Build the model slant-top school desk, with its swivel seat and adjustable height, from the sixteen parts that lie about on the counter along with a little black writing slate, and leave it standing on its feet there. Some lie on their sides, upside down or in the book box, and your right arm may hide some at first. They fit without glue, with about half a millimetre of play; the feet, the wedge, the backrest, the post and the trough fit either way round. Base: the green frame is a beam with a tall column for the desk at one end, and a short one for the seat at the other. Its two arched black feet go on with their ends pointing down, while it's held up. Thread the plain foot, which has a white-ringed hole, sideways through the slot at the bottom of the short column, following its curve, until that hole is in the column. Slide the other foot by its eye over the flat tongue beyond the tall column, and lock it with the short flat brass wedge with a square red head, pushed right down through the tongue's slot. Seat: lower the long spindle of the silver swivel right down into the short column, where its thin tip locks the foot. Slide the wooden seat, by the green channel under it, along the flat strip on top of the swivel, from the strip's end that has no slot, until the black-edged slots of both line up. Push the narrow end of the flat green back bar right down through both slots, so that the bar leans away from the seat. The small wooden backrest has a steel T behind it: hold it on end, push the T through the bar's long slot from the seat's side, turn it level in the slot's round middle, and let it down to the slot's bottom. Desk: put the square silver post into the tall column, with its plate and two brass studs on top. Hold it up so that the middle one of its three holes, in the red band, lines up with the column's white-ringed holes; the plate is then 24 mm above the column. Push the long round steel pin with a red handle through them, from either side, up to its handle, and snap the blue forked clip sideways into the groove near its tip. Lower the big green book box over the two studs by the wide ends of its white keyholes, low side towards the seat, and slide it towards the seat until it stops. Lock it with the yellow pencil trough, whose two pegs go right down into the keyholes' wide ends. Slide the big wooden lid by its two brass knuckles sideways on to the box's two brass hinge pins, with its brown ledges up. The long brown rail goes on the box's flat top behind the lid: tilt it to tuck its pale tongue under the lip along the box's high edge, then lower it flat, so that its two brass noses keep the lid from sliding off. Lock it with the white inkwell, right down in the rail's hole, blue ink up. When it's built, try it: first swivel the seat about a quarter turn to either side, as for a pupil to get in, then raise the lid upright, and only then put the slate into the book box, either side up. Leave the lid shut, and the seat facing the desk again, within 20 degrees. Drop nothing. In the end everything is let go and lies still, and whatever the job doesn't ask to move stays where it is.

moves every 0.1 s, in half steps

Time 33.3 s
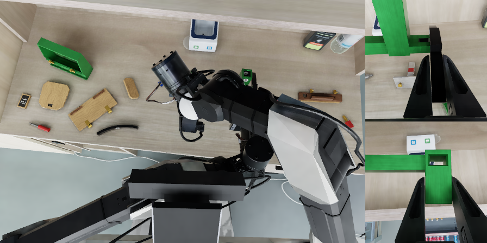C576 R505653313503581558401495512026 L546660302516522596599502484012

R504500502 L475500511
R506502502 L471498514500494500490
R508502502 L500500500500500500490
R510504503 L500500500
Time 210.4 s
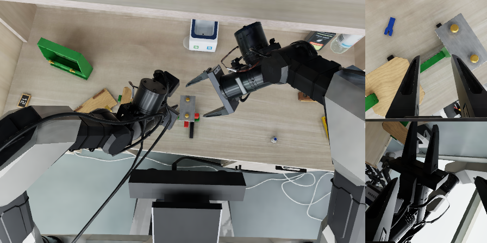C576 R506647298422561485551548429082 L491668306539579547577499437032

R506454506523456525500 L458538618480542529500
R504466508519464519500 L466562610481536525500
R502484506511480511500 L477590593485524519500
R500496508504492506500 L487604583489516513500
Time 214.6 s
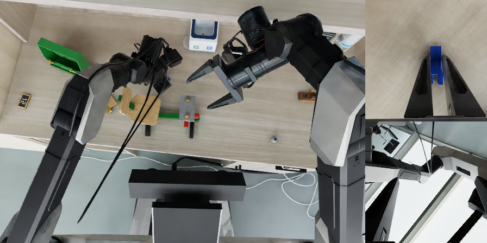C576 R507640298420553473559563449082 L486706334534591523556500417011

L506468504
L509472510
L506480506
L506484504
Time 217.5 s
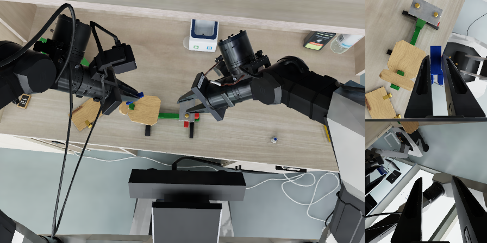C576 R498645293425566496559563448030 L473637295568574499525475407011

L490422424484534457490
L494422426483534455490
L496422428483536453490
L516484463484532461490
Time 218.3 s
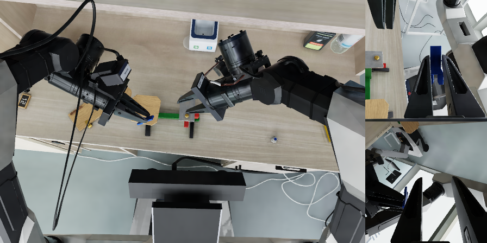C576 R498645293425566496559563448030 L480635283585533459474459413011

L545600546498506492490
L536588540498504496490
L530576534
L517544521500502498490
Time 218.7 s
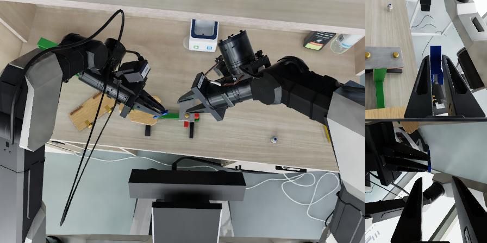C576 R498645293425566496559563448030 L488652291585530456470458414011

L509520510
L504506504
L504504502
L502504500
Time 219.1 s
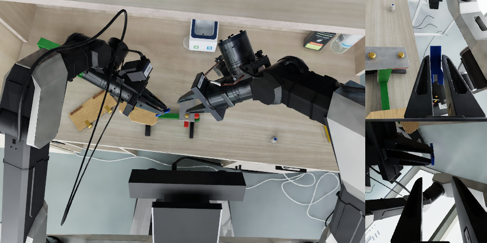C576 R498645293425566496559563448030 L488653292585529456469459414011

L502504500
hold
hold
hold
hold
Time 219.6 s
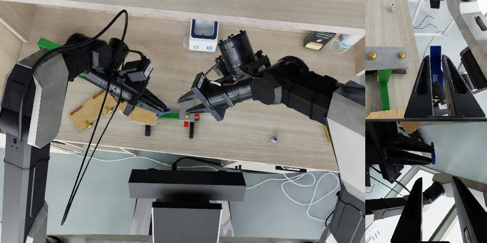C576 R498645293425566496559563448030 L489654292585529456469459414011

hold
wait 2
R490512499
R478522499500500502500
R470530496
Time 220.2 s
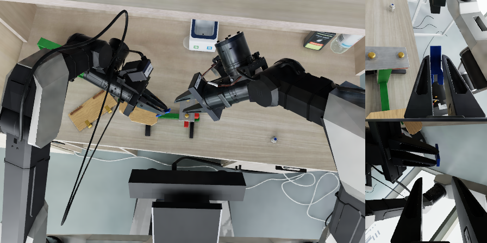C576 R496645294424565497557564449030 L489654292585529456469459414011

R468538494
R472534494
R476528495
R484520497
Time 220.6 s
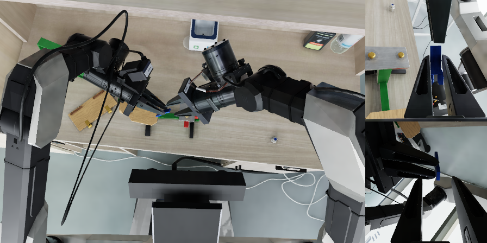C576 R491651293424565497557564449030 L489654292585529456469459414011

R490514499
R494508500
R494506500
R496504500500500502470
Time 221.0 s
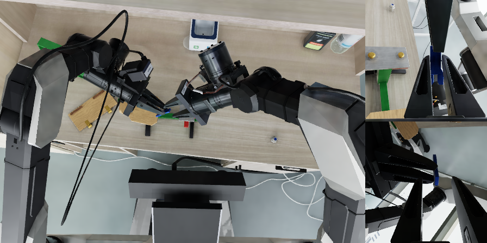C576 R489652293424565496558564449024 L489654292585529456469459414011

R498504500500498502470
R500502500500500500483
hold
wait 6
L500500500500500500514
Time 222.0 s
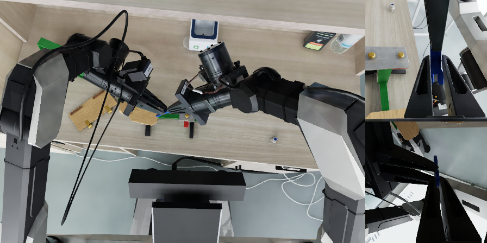C576 R489653293424565496558564449003 L489654292585529456469459414012

L500500500500500500507
hold
hold
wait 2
L486496507
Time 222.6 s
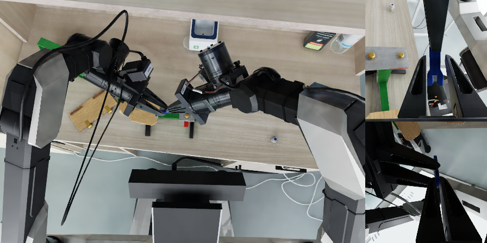C576 R489653293424565497557564449003 L489654292585529456469459414018

L473494514
L465496526492494506500
L464500534487488513500
R525508487494506500498 L494518532473478528500
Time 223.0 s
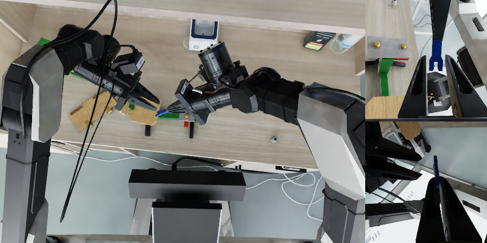C576 R489652293424565497557564449003 L484652295585530456472454415018

R549516473488512499498 L524534529462468540500
R582524455478522497498 L541536518464468540500
R598520457478528499498 L545530512466472538500
R612526456472534498498 L543530516462470540500
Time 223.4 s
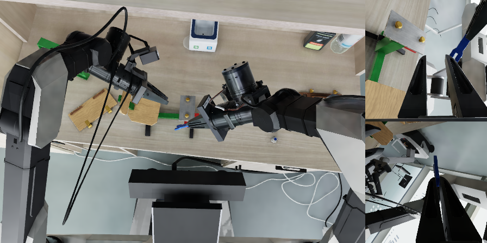C576 R504659284425566497549553431003 L490661301582546466515426435018

R612530464468538498498 L543534520460468542500
R598540499462546496497 L539532518468474536500
R584550529456552494498 L533528514474480529500
R546550576460548496498 L521518509483486517500
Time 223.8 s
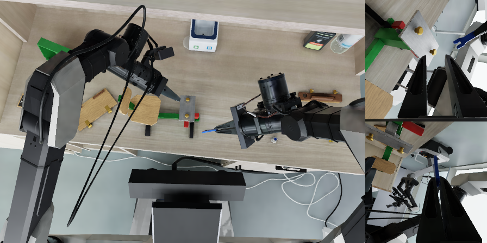C576 R521667285427568502524528407003 L497666304575558469543420458018

R515554599460544496498 L512510505494494508500
R488546611468534498498 L502504504
R482542603474528497498 L502502502498498502500
R477536589478524497498
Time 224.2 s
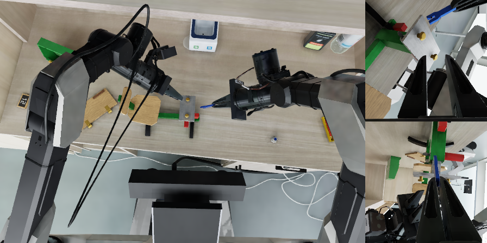C576 R519674304428569505500507400003 L498667305574559469546421460018

R474532576482520497498
R470520530488510499498
R467510492
R468502470
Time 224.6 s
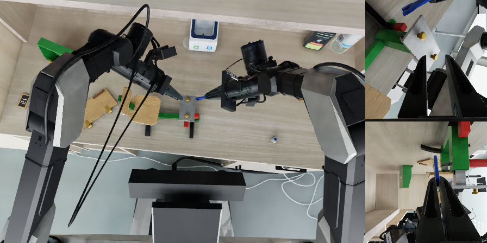C576 R515678310430571505492499400003 L498667305574559469547421460018

R472494473
R483490483
R489492489
R494494494
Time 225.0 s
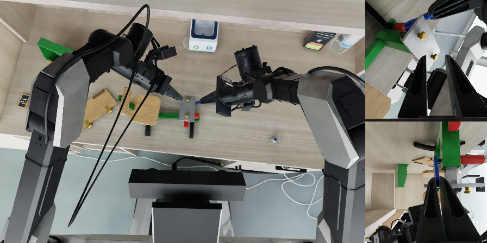C576 R512677306430571504493499400003 L498667305574559469547421461018

R494496496
R496496498
R498496500
R498496500
R498496500
R498496500
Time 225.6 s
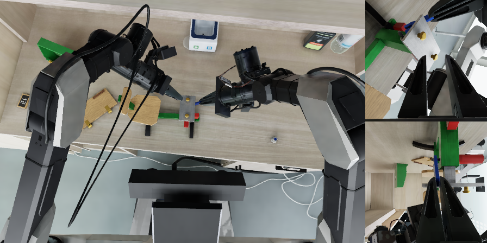C576 R511677306430571504493499400003 L498667305574559469547421461018

hold
hold
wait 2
R500500498
R498502498
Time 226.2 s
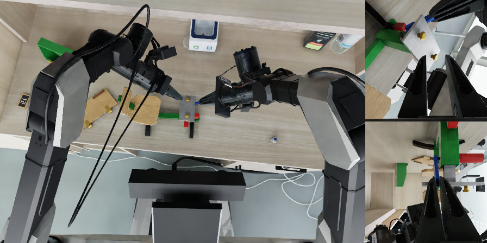C576 R511677305429571504493499400003 L498667305574559469547421461018

R496502496
R496502496502500498498
R496504494
R496502494
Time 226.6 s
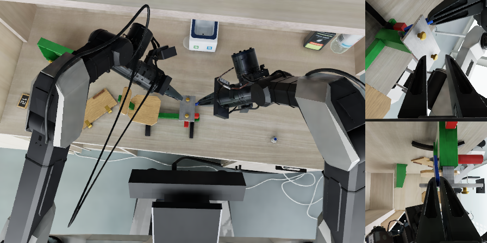C576 R510677305430571505493500400003 L498667305574559469547421461018

R498502496
hold
hold
hold
R498504498
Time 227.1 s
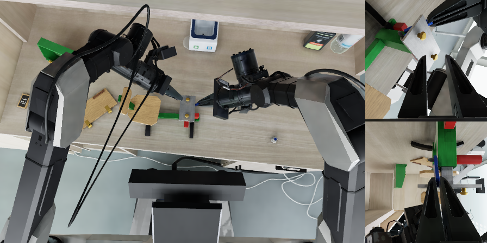C576 R510678304430571505493500400003 L498667305574559469547421461018

R496508496498500502498
R496510496
R496508496
R496506496
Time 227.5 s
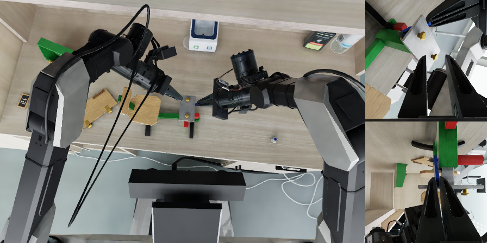C576 R509678304430571506493500400003 L498667305574559469547421461018

R498504496
R498504498
R500504498
hold
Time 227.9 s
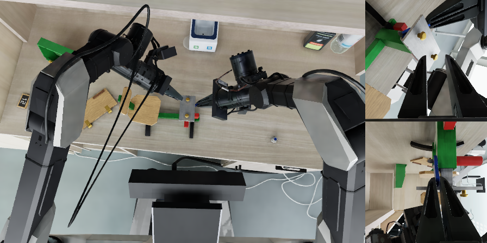C576 R509678304430571505493500400003 L498667305574559469547421461018

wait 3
R498502502
R498504504500502500498
R496504504
R494504504
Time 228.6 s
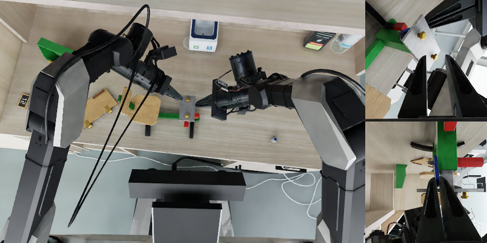C576 R509679304429571505492500400003 L498667305574559469547421461018

R492506502
R490510501
R490510501
R490512501
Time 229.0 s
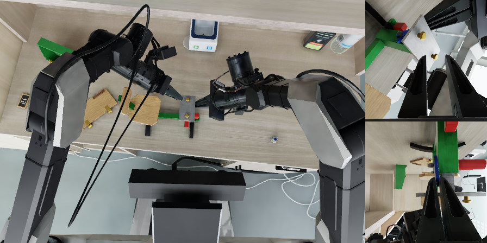C576 R507680304429570505492499400003 L498667305574559469547421461018

R494508502
R496506502
R498504500
R498506498
R498504500
R498504500
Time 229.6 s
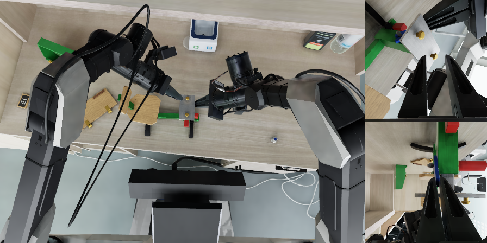C576 R507680305429570505492500400003 L498667305574559469547421461018

R498504498
R500504498
R500504498
R500504498502500498516
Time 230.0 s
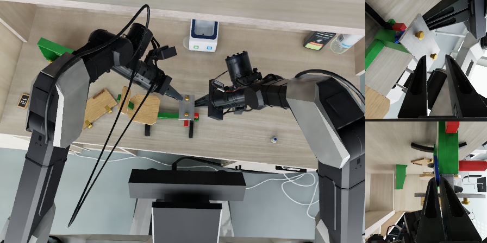C576 R507680305429571506492500400005 L498667305574559469547421461018

R500504498502500498516
R500500498500500500512
R502494502
R502492504
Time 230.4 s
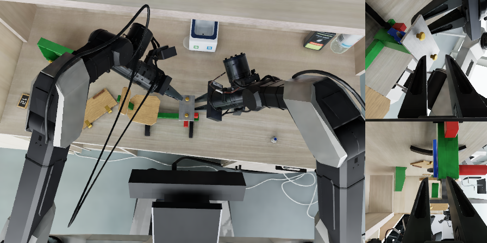C576 R506682304430571506492500400018 L498667305574559469547421461018

R502494504
R502496502
R512486501 L478484509504494506500
R524474501 L455468519509490510500
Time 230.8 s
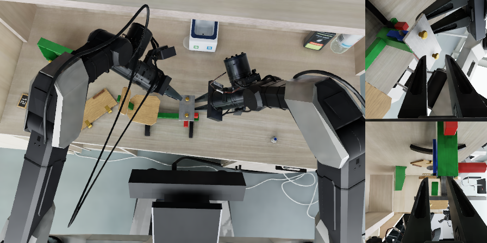C576 R507680304430571505493500400018 L496667305573562471550423460018

R532466502 L424446534517482515500
R534464504500500502500 L398438548523476519500
R524474503 L385456550525472521500
R514484503 L383476551525472523500
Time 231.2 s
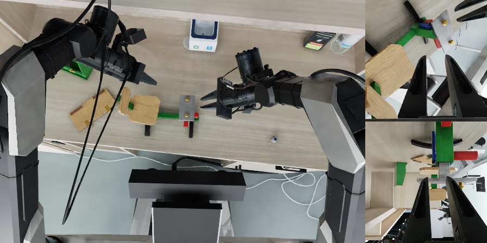C576 R512676304429571505493500400018 L481658313568572490563435458018

R508492502 L398500538519476521500
R506494502 L416514531515480515500
R504498502 L449512517508488508500
L474506507504494504500
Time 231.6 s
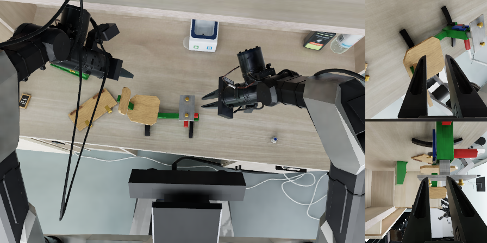C576 R513674304429571505493500400018 L464660319560580506575447462018

L490500503
L494496502
L496496502
L496498502
L496498502
L496496502
L498496502
